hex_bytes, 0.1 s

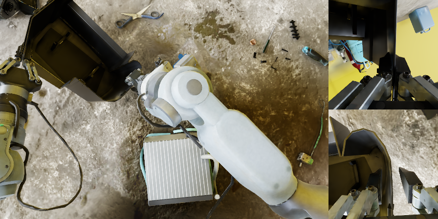R -22 676 169, -36 89 26, 62 44 -65, 26. L -252 556 232, 0 29 96, -91 -40 12, 3. Camera 878, 11 98 15, 99 -11 0

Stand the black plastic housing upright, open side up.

8027F97FF800800800FFF800800800800800800FFF
